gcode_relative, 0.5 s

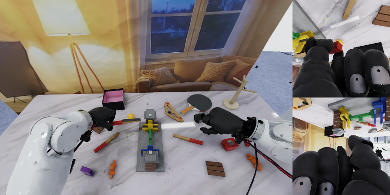R 443 -211 196, 10 61 -78, -84 -37 -40, 18, tips -52 -116 189, -42 -142 197, -50 -116 104, -25 -109 113, -14 -106 107. L 496 152 144, 8 -49 -87, 98 21 -2, 12, tips -15 126 205, -5 134 200, -23 116 122, -2 109 119, 11 106 112. Camera 164 -9 619, 72 1 -69, 0 -100 -2

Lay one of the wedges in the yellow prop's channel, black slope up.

T1 G91 G1 X0.0 Y0.0 Z0.0 A0.0 B0.0 C0.0 S20.2
T2 G91 G1 X17.1 Y-51.1 Z-5.5 A-0.3 B0.3 C-7.1 S0.0
